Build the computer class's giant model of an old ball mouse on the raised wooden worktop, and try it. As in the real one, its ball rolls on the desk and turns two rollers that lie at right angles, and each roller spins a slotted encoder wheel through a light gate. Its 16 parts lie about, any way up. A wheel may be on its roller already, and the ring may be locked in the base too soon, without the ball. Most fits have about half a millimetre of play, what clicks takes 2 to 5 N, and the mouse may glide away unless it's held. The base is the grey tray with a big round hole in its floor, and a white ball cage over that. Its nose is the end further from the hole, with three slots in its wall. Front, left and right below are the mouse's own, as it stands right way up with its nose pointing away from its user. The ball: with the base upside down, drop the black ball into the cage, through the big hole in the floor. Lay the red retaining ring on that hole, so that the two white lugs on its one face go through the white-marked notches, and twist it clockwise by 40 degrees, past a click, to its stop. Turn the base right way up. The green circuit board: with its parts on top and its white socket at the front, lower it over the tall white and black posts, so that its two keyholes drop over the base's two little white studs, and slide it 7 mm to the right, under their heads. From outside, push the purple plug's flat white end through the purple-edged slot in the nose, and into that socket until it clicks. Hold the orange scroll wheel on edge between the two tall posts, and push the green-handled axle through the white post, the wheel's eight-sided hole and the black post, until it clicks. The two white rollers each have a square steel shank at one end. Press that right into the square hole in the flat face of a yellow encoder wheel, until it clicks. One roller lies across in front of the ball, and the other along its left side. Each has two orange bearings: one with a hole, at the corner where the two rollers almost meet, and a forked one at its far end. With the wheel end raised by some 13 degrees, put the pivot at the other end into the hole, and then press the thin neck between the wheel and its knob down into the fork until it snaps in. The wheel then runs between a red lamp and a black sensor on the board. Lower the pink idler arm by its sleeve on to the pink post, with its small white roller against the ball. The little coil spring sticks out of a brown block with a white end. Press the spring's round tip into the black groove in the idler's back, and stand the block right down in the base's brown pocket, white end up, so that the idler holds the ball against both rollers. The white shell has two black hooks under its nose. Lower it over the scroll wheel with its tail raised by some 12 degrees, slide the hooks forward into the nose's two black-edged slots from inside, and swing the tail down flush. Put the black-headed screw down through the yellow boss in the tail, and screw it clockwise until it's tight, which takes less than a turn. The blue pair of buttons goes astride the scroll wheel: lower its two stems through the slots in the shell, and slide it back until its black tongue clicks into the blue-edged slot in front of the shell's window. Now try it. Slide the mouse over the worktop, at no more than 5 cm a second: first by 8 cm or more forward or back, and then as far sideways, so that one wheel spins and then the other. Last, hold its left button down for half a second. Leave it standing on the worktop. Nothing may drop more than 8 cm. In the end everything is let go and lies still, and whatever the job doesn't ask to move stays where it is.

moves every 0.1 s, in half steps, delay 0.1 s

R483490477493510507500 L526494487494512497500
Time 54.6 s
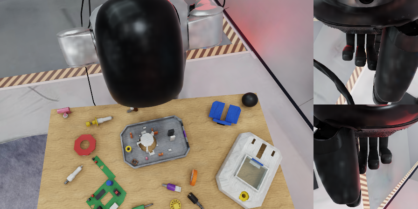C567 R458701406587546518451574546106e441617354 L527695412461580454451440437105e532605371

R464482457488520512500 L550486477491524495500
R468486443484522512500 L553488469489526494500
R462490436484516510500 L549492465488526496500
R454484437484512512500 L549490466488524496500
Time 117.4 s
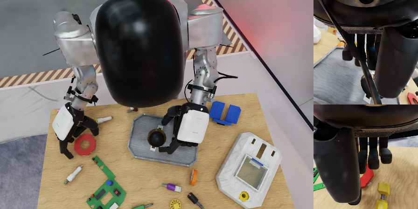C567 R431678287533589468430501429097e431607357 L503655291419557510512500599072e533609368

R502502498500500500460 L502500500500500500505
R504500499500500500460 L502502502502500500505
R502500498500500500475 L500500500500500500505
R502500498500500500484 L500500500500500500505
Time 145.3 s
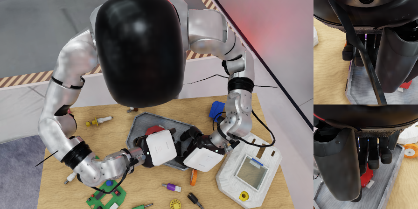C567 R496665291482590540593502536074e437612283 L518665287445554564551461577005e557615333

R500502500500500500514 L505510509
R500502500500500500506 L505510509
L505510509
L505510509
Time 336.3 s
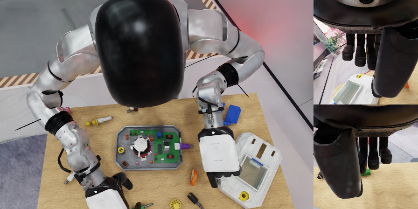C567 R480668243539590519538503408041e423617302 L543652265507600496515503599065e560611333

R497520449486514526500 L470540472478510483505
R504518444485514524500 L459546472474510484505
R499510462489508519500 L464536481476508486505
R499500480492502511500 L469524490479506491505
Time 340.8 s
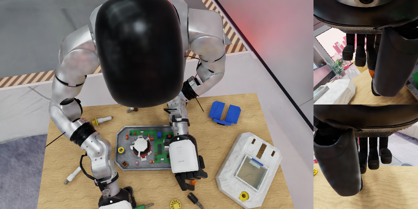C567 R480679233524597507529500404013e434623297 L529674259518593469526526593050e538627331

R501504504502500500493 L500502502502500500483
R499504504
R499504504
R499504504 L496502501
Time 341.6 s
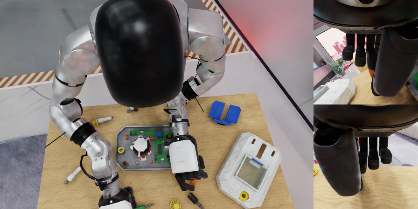C567 R481679233525597507529500404013e434623297 L529674259518593469525526593050e538627331

R500502502
R499502504
R500502502
hold
R500502502
hold
R500490502 L500488500
R500478502 L500476500
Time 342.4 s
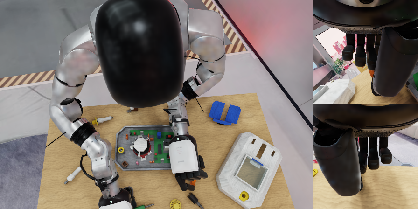C567 R481679233524597508529500404013e434623297 L529674259518594470525525593050e538627331

R500466500 L500464500
R499454492 L501454494494498499490
R501456482490500499493 L501460490492498501490
R499466478488500498493 L503472490492498501490
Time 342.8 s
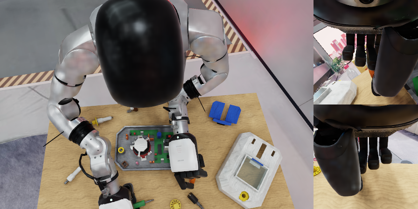C567 R481677237524596513530505405013e433622297 L528671261518595473526522594050e541626330

R499474476488502498493 L507482491492498499490
R497476475490502499493 L507486491492498499490
R499476476490502499493 L507486493494498499490
R501478478490500499493 L507488493494498499490
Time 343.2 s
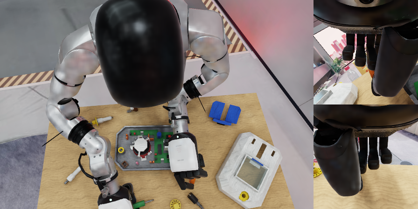C567 R480676236524596512530505405013e433622297 L528670260518594472525523594050e541626330

R501480480490500499493 L505490495
R502484484492500499493 L505492495
R501490490 L503494496
R499496496 L503498496
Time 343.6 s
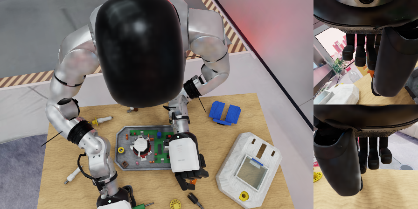C567 R481674234524597509530501404013e433622297 L528669260518594470525525594050e541626330

hold
hold
L502504502
hold
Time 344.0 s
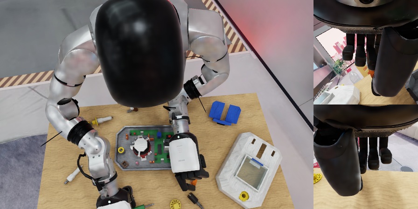C567 R481674234524597508529500404013e432622297 L528668259518593469525526593050e542625330

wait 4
R510498512500484500493 L510490499502516500490
R521494523500470500493 L521480497502532498490
R533492535500458498493 L518474499504544501490
R541492540503456496493 L504478501505546505490
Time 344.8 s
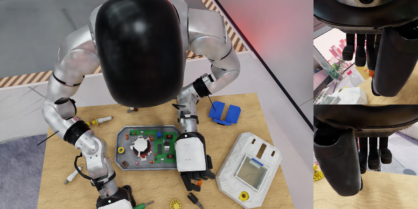C567 R482673235522597509539500408013e431620296 L533666259518593468536525590050e550621330

R541494540503454496493 L502476502505546507490
R541494542503454496493 L502474502503544506490
R539494540503456496493 L498468502501544510490
R539492540503456496493 L494466501499544510490
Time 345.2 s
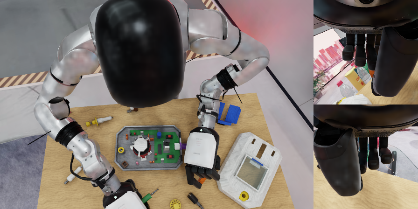C567 R487671241520597514562499422013e428617295 L535662260508594467559522577050e563607330

R537492539505456497493 L485464504498544512490
R535492539505456497493 L477462507496542514490
R535494539505456497493 L461464517494542515490
R535494541505456497493 L452466526494542513490
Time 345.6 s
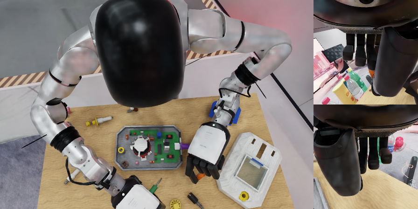C567 R493669246515597518581498441013e428615292 L532656262492594466576528558050e568595329

R533492539505460497493 L445474535493538509490
R533492537505464497493 L442480540493534507490
R528494532505470497493 L446486537493528505490
R528494530505472497493 L445492545496530501490
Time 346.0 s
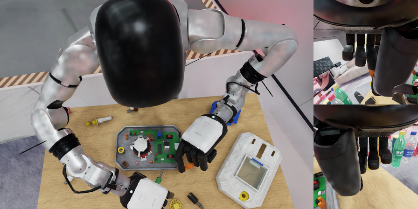C567 R498668251510597520592498461013e431613289 L522652267479591465585535539050e569592328

R528492530505470497493 L442498552498530498490
R529488524505474495493 L449500549499528496490
R528490528505472495493 L455506548501528494490
R528490528505472495493 L465510546503528490490
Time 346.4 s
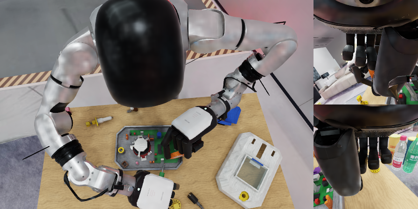C567 R501668255506597522598499478013e434613285 L513651275474590466591535522050e569592329

R527488522505476495493 L473508537503524490490
R525488522505478495493 L481508534503522490490
R523488523505480495493 L484508530505520491490
R523488521505482495493 L490510527505516491490
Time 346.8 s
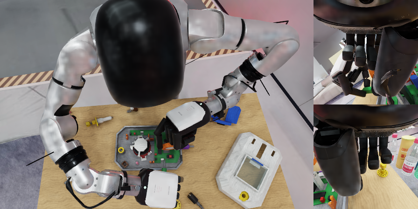C567 R504667258503597522600499493013e438612282 L508652282474592470595530508050e569591328

R519490521505486495493 L493512519507512493490
R519492521505490495493 L496514514507508495490
R518492519505494495493 L501514510505506495490
R518492517505498493493 L505516507505502495490
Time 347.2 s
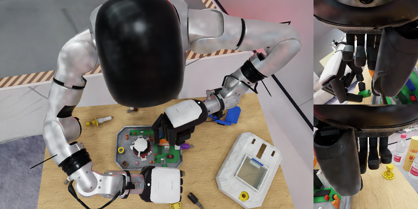C567 R505668261500597523600500502013e440611281 L506653284475593474596526500050e569590327

R516494518505500493493 L506518503
R515496522505500493493 L504520501
R512492512503502494493 L504516501
R513488506503502494493 L506510501
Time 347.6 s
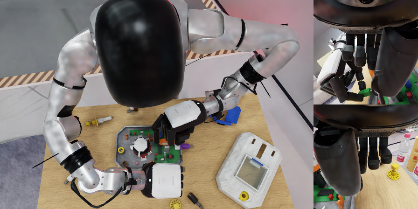C567 R505669264500597523600499504013e440612282 L506656285476594475597525499050e569591327

R512488502505502495493 L506504501
R510490501505504495493 L506504501
R512490502505502495493 L504502501
R514486502505502493493 L504502501
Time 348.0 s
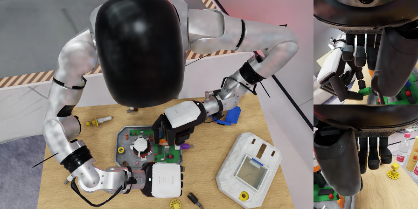C567 R506669264500597523600499503013e440612282 L506656285476594475597524499050e569592327

R512490504505502495493 L504502501
R508492503
R506494501
hold
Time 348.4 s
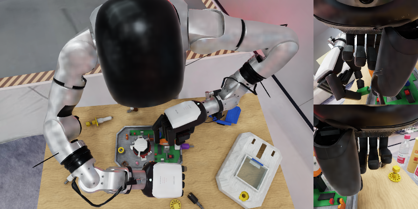C567 R507667264503597524600497502013e440612282 L506656285476594476597524500050e569592327

hold
hold
R501498504502500502493 L502504500496498497490
R503498508 L502506498495496493490
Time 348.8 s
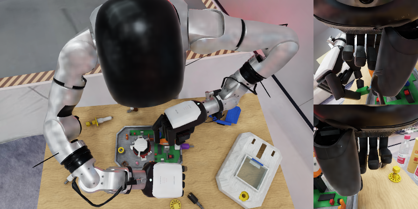C567 R507667264503597525600497502013e440612282 L506657285477594476597524500050e569592327

R503496508 L500508498495496493490
R501498504 L496508499497498495490
L496510501
R496504499 L498512502
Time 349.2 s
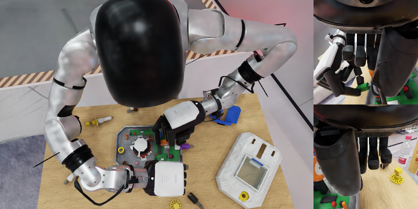C567 R508666265502597525600497502013e440613282 L507658285480595474598521502050e569593328

R496504499 L500520500
R496504499 L498522500
R496504501 L498522502
R496502501 L500520502
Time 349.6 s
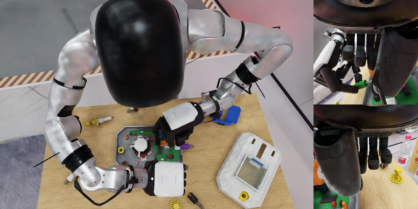C567 R508666265502597525600497502013e440613282 L507661285481595474598521503050e568596329

R498502500 L498518502
L498516502
L498516502
L498518502
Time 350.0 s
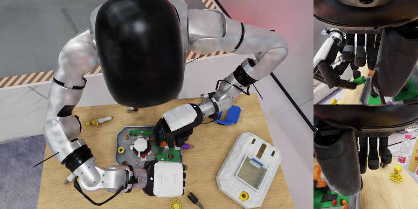C567 R507667265502597526600498502013e440613282 L507664285481595474598521503050e567598329

L496512501
L496506501
hold
L496500501
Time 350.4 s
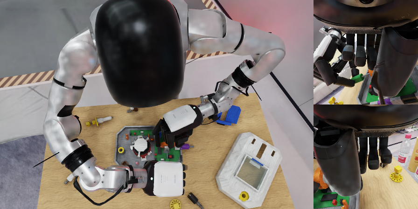C567 R507667265502597525600498502013e440613282 L507666285481595474598520503050e567600329

L496500501
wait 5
R500500502502500502493
hold
R499502504501502506493
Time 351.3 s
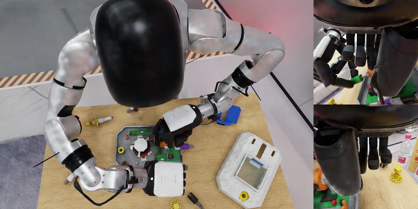C567 R507667265501597525600498502013e440613282 L506666285481594473598521502050e567600329

R499502504501502506493
R501500506
R501502510
R501502510
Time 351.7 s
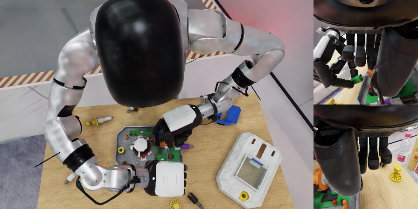C567 R507667265499597525600500502013e440613282 L506666285481594473598521502050e567600329

R499504508
R497502506
R495500503
R497500506
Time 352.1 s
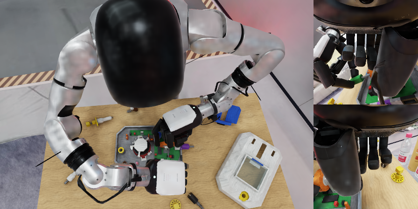C567 R508666266499597525600500502013e440613282 L506666285481594473598521502050e567600329

R497498504
R497500504
R497502504
R498504502
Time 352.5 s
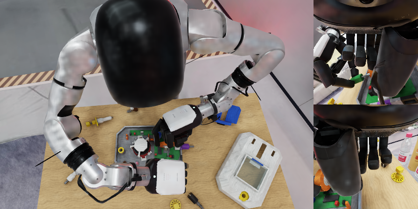C567 R508666266499597525600501502013e440613282 L506666285481594473598521502050e567600329

R498504502
R497506504
R497508504
R497508504
R499508504502498500493
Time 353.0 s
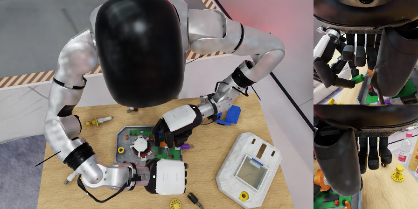C567 R508667266499597526600501501013e440613283 L506666285481594473598521502050e567600329

R499506504
R497506504
R497502506
R499498506
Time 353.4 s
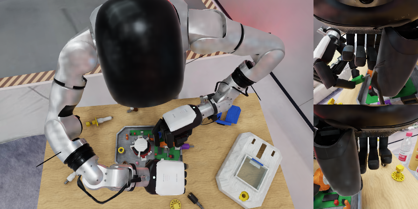C567 R508667266499596526600500502013e440613282 L506666285481594473598521502050e567600329

R499498506
R497500504
R497500506
R497500508500502500493
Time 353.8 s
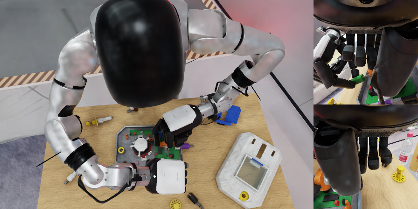C567 R508667267499597526600501503013e440613283 L506666285481594474598521502050e567600329

R497500506
R499500504
hold
hold
